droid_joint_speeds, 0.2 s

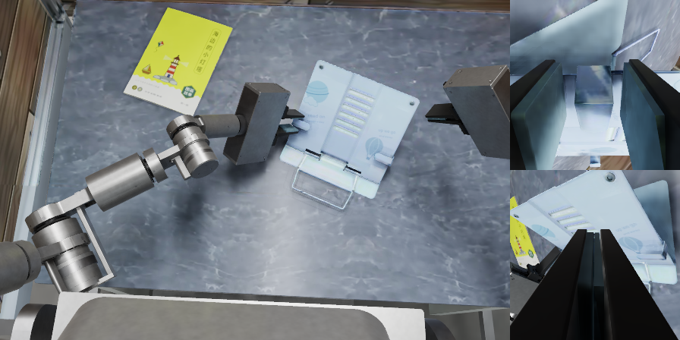R joints 137 -63 57 107 58 -89 -93, 440 -308 214, 38 48 -79, -48 -62 -61, 0. L joints -113 -107 148 -62 -16 37 -111, 484 -68 59, 37 -69 -62, 66 -27 70, 26. Camera 62 -11 957, 33 2 -94, 5 -100 0

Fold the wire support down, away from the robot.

[0.00, 0.00, 0.00, 0.00, 0.00, 0.00, 0.00, 1.00, 0.00, 0.00, 0.00, 0.02, -0.01, 0.01, 0.00, 0.47]
